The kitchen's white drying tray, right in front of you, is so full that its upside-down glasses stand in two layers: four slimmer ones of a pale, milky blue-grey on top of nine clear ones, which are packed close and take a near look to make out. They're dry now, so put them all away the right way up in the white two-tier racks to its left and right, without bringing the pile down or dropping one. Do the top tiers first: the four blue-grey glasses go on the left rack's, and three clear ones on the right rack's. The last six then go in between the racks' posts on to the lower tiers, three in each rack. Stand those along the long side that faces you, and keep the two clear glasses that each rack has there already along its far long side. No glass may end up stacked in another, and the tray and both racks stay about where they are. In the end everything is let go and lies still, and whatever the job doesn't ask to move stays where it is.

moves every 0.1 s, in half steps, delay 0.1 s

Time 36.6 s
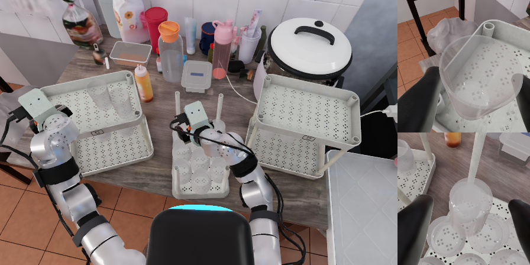C559 R493671361461557573588501547063e539656300 L399645349437548561569501572058e435642289

R494544525 L512520501
R496536519 L510518503
R500526514 L509510504
R501518508 L508508506
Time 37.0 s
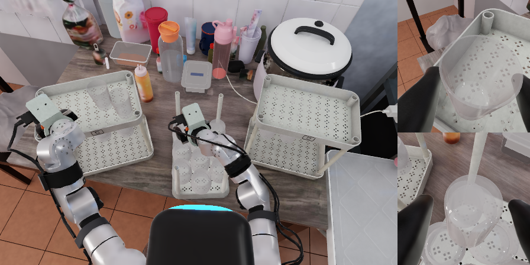C559 R491678365462557573589501546063e537658300 L401649349437548561570501572058e435647289

R501510506 L507504505
R500506503 L507504505
R502506501501500498472 L507504505500502497514
R502502501501498498472 L507504505500502497510
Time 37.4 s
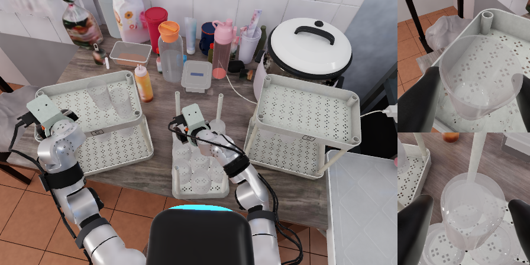C559 R491679365462557573589500546058e537658300 L401649349436547561570500572059e435647289

R502502501501498498484 L507506505500502497506
R502502501501500498487 L505506503
R502502501501500498487 L505504503
R502502501501500498487 L503504502
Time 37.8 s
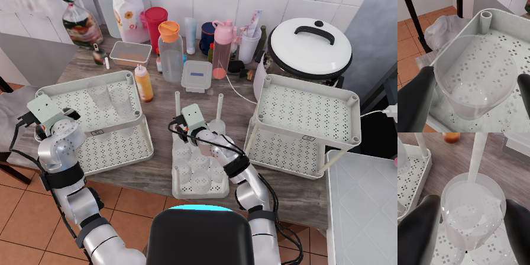C559 R491679365461556573588500547049e537658300 L401649349437548561570500572067e435647289

R500490500 L510482493
R503480500 L518462486
R500462500500500507490 L522448479
R498444503503500517490 L523448477
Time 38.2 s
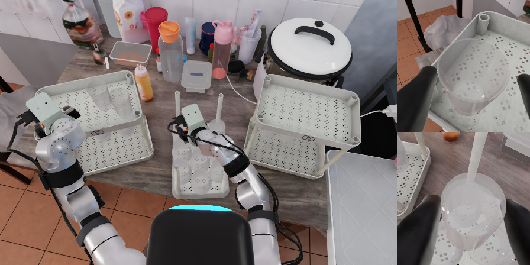C559 R492678365462557573588498547049e537658300 L403645348437548562570499572067e436645289

R497434505507500532490 L523458482501504498500e500476497
R497434505511498540490 L519466487504508498500e495482494
R492434504515496548490 L528474505513514492500
R492438504516496550490 L538476522522522486500
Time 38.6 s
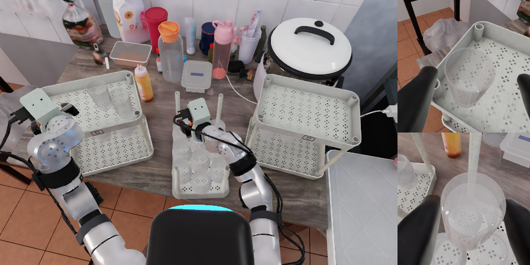C559 R493671366455549575588510546049e540658300 L407637345440547564572496570067e436642290

R494438501516496553490 L549478538536528481507
R497438500518496554490 L560484547542534479507
R500434497518498554490 L570484550549538476500
R501432496519498553490 L574480548552540476500
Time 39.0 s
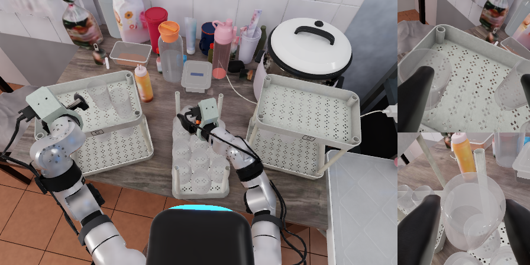C559 R493664367444529577582531548049e543664298 L416635352457538582581475554073e436646290

R507426490519500553490 L580476540555542475500e498556489
R508426486518500554490 L581474531553542477500
R510422480515500555490 L589474517552544476500
R512420477513498554490 L594472506551546473500
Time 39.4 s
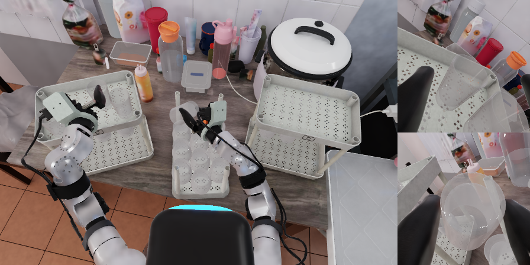C559 R494656366440506580571549550049e545671295 L430634359486516598585451520073e437657288

R515420472510498554490 L590474491548544470500
R515422469510496554490 L588476480545544468500
R514426466508494555490 L584482469539544466500
R514428466504494552490 L580486464534544466500
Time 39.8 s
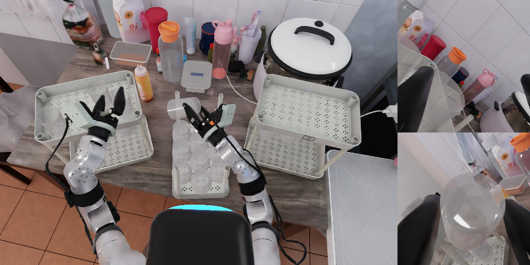C559 R496645361441485579554565553049e543676292 L447632358514490598574435482073e441668286

R512432467502492553490 L576492459530544462500
R512436467502490553490e465520490 L574498455525546459500
R510442468501488550490 L570502454521548456500
R509446470501490550490 L568504453520548455500
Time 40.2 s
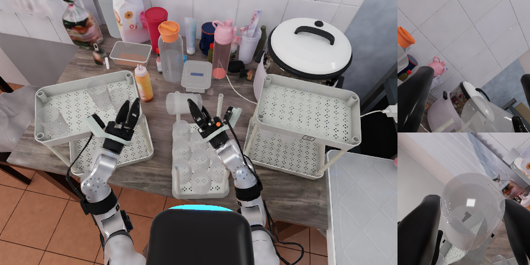C559 R498635357445467577530578555049e539680290 L461632352535468588547425454073e448678283

R503452472501490543490 L566504459517546456500
R499460477501490540490 L563502464516544457500
R491470481502492531490 L557496479513536468500
R488478486503494527490 L552496493510528475500
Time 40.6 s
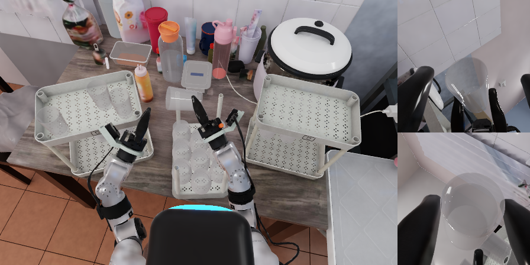C559 R499628353451455575508583555049e533681289 L472633345545448573511422438073e456683280

R488484489503496517490 L533496499507516487500
R490492490503496507490 L520500500503508495500
R491496491 L510502500
R490496493 L507502500
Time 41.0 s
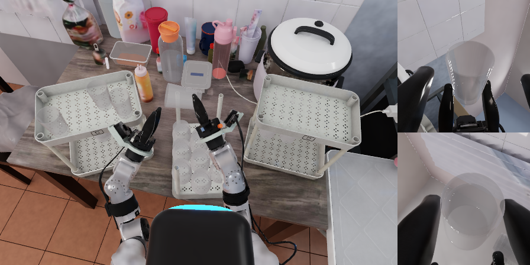C559 R498626353455450574499583555049e530682288 L476632345546441567499424435073e459684280

R490498493 L508504499
R490498493 L508502499
R493496493 L506502499
R496498495
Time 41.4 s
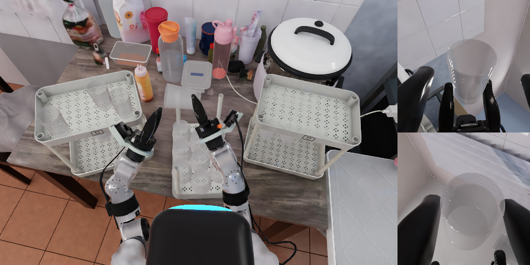C559 R498626352455450574499583556049e530682288 L477632345546441567498424435073e459684280

hold
hold
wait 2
L517490514
L532480530500504500500
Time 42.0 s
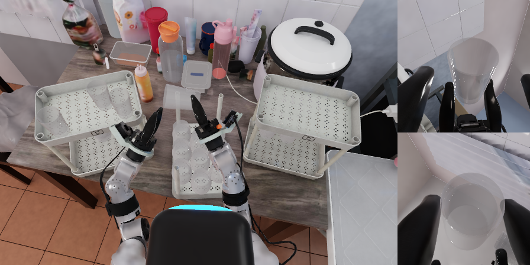C559 R497626352454450573499583556049e530682288 L477632345547441566498425434073e460683281

L541474539
L539480538
L529486528
L520490520
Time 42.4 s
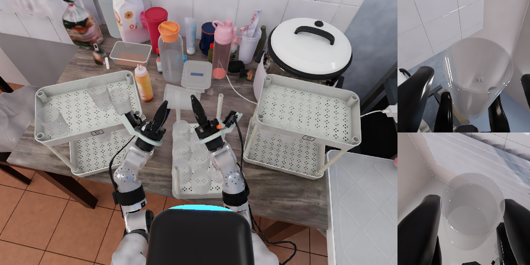C559 R497626352454450573499583556049e530682288 L484628351548441565497425434073e462680286

L512492511
L510494507
L505494503500500500467
L503494502500500500467
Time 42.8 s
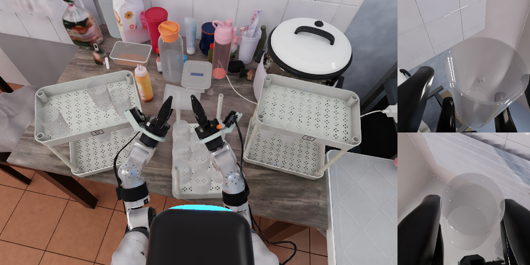C559 R497626352454450573499583556049e530682288 L486627353548441565497425434067e464679287

L502498501500500500481
R498496499 L500498503500500500484
R498496499 L500498503500500500484
L500498503500500500484
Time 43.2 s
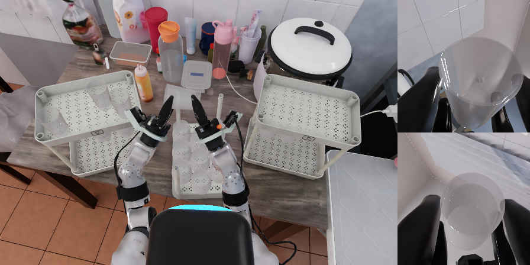C559 R498627352455450574499583555049e530682288 L486627353548441565497425434057e464678288

R497498498501500498515
R497496498501500498515
R498500499500500500511
hold
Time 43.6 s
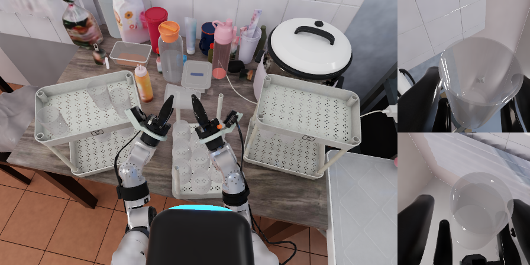C559 R498626352455449573498582557062e530682288 L486627353548442566497424435057e464678288

R499504502 L500498497
R500504503
R500504503
R506508495 L473496500
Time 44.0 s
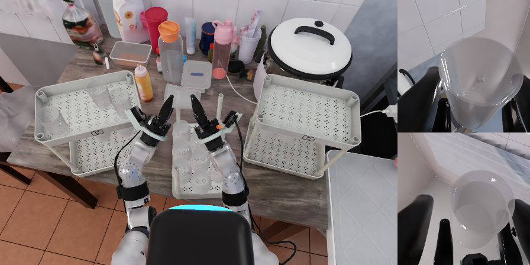C559 R497626352454449573498582557063e530682288 L486627353548442566497424435057e463678288

R513512489 L443492504
R518516481 L421490510492490514490
R522518476 L415488513487480528490
R521518478 L419488513485472541490
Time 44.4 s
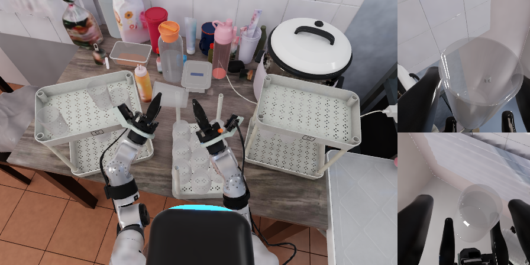C559 R499628349454449573498582557063e531684286 L477626355549447569507423436057e456675289

R517514480 L421490515484470547490
R510508490 L423490511482466549490
R507504497 L421490507482464549490
R506504502e490502497 L421490500484462547490
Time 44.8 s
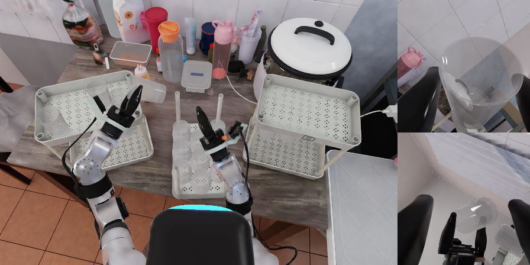C559 R500629346454449572498582557063e532687283 L463624357547470583543426449057e444666289

R506506502e488502496 L416490497484460547490
R508506503 L415494491482458546490
R507508505 L413496487480458545490
R502504504 L416504487476458544490
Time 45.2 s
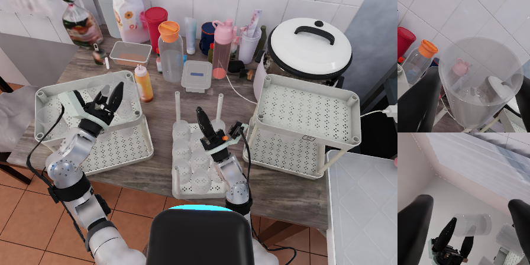C559 R501629345454448572497582557063e531687283 L448622356531491595575440470057e436657288

R500502503 L415512488471456543490
R503504502 L419528496467458540490
L420538502464458540490
L424550507460460538490
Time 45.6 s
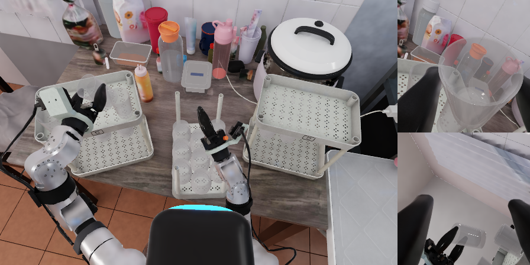C559 R501630346454449573498583556063e531687283 L435623354506512599593462499057e432648285

L427556509462460537490
L434566510464462533490
L440570509468466531490
L455566505477472523490
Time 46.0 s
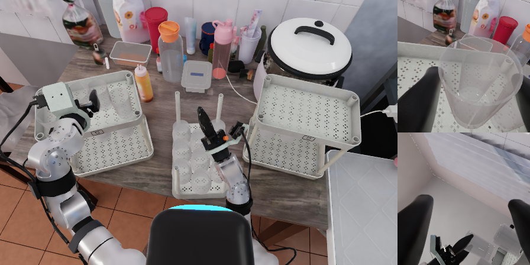C559 R501630346454449573498583556063e531687283 L425633356481532593596487524057e432643285

L469562502483480517490
L480536500494488508490
L486508500500492503490
L491494499503494500490
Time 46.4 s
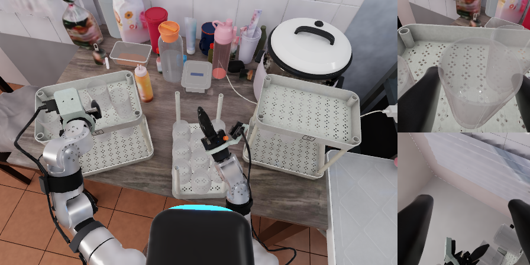C559 R501630346454449573498583556063e531687283 L421643357469540586594501533057e432646286

L491496499
L490496497
L491494499
L492494497
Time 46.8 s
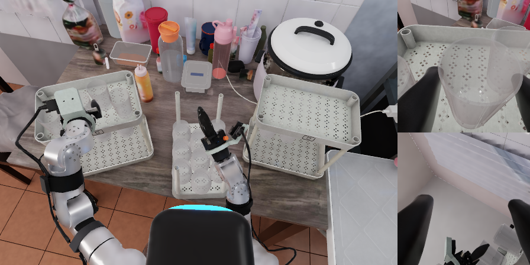C559 R501630346454449573498583556063e531687283 L421643357468539586594501534057e432646286

L494496498
hold
hold
hold
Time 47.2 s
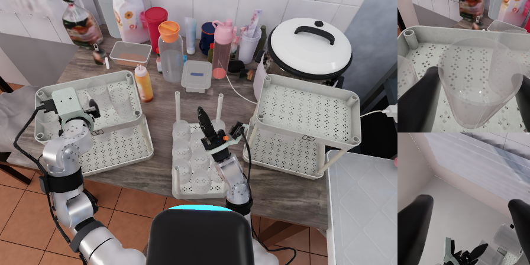C559 R501630346454449573498583556063e531687283 L420642357467539586593500536057e432646286

L504508498
L508518496503500500490
L511522498
L513520499
L509514501
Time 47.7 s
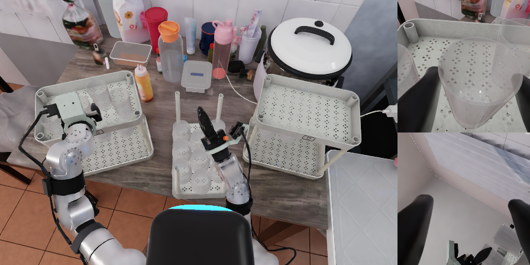C559 R501630346454449573498583556063e531687283 L421646356466539586593501537057e432650285

L507514500
L506510502
L504506501
L504502501
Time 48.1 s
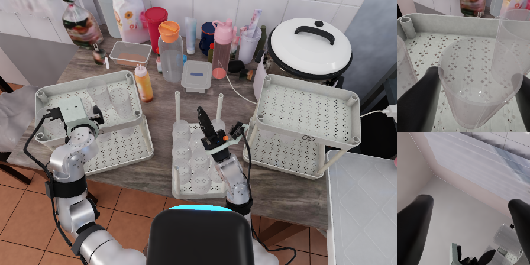C559 R501630346454449573498583556063e531687283 L421649356466538586593500536057e432652284

L504500501
L504502501501502498514
L503502502501502498510
L503502502500502500506
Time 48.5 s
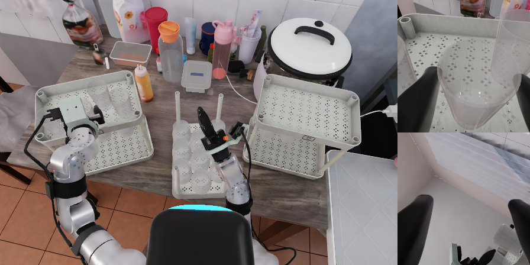C559 R501630346454449573498583556063e531687283 L421649356466537586593500536063e431652284

L503504500
L501504498
hold
L505486489
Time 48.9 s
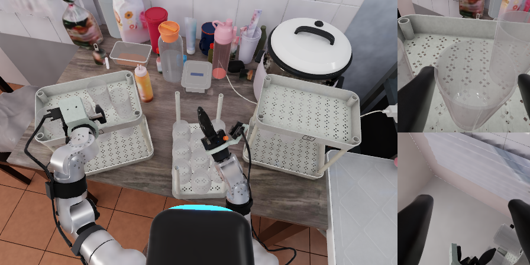C559 R501630346454449573498583556063e531687283 L421649356467537587593499536067e432652284

L509468477
L512454469
L512452467
L511458471
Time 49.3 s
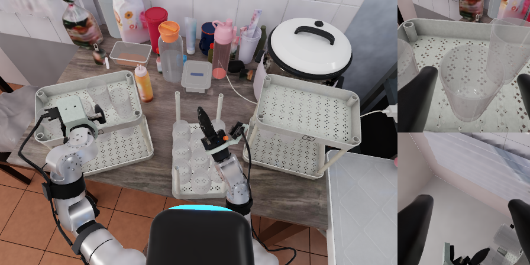C559 R501630346454449573498583556063e531687283 L423643353467538587593500536067e432650285

L510464475e491472491
L519476484499508502500e488476486
L529486494498514503500
L550498506500524507505
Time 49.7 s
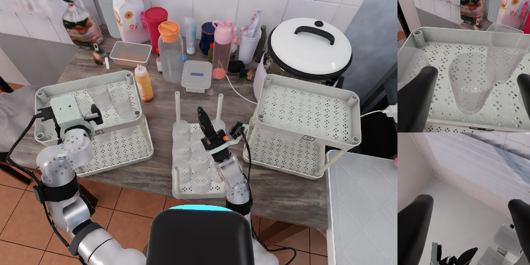C559 R501630346454449573498583556063e531687283 L425637349468537587594501534067e431647284

L556500508503526512505
L565510512504530515500
L570518516503532517500
L572524512501536516500e496508495
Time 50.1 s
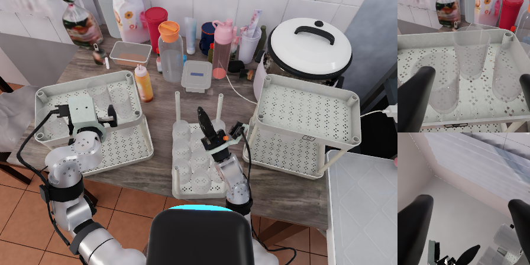C559 R501630346454449573498583556063e531687283 L436638350482534592598506517071e431647285

L575528509500538514500e494506491
L579534503496542512500
L584538496493544510500
L580546484488544506500
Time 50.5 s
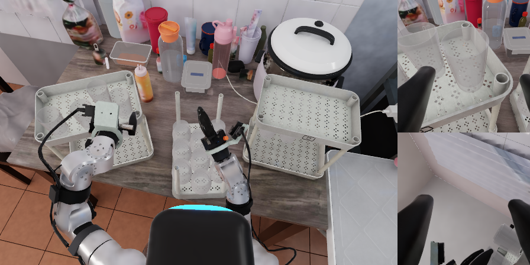C559 R501630346454449573498583556063e531687283 L450643351504535594599514491071e431649284

L575550477483544503500
L563550474480538503500e493498490
L553548477482532502500e493494493
L550550479480528500500
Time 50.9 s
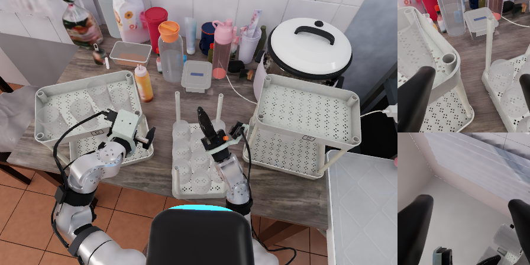C559 R501630346454449573498583556063e531687283 L463652347526544586592515465071e430651283

L550550482480526498500
L548560488476524500500
L552572493473524500500
L546584508472518505500
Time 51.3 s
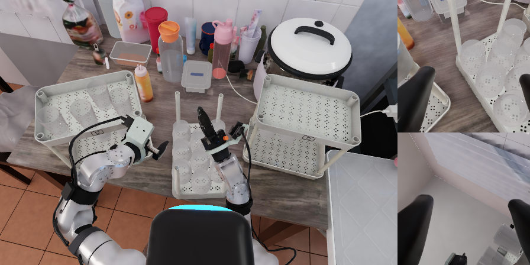C559 R501630346454449573498583556063e531687283 L473662343541556572584507447071e431651284

L542590517473514507500e529506528
L536590528476510510500e534506532
L532590535479508509500
L524580535485506507500
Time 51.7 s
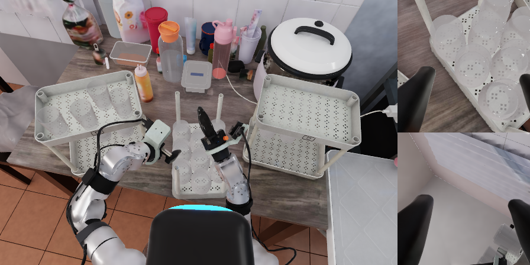C559 R501630346454449573498583556063e531687283 L482678345545569557578500437071e437653289

L514568535491504506500
L504536525
L498510516
L497494510
